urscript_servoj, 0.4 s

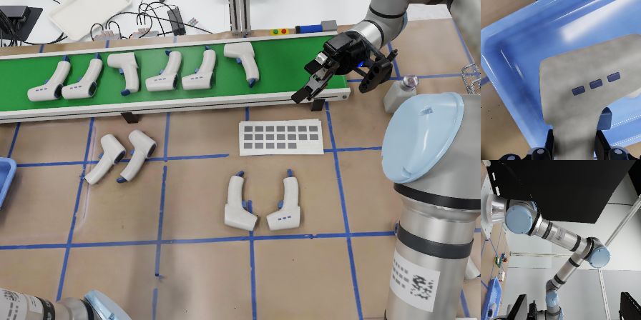R joints 84 -37 46 1 -48 78, 546 -114 318, -65 75 14, 2 -16 99, 88. L joints -36 -112 -99 -49 90 175, 482 811 134, 9 14 -99, -86 51 0, 40. Camera 178 -13 815, 40 4 -91, -3 -100 -5
servoj([1.4705, -0.6530, 0.8046, 0.0197, -0.8364, 1.3551]) # right
rq_move(0) # right
servoj([-0.6308, -1.9549, -1.7304, -0.8497, 1.5794, 3.0479]) # left
rq_move(138) # left

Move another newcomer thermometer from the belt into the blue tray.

servoj([-0.4397, -1.8475, -2.0263, -0.6649, 1.6279, 2.7756]) # left
rq_move(255) # left
